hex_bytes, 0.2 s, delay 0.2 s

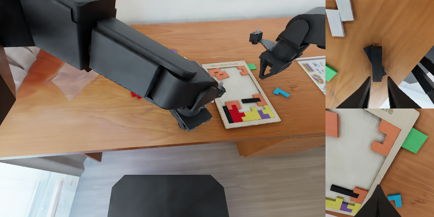R 333 364 335, 0 100 0, 84 0 54, 0. L 58 380 173, -1 100 -1, 50 -1 -87, 26. Base. Camera 409, 0 87 50, 100 0 0

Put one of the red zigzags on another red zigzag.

800800800800800800FFF7946E47797EC835870A9C800800800
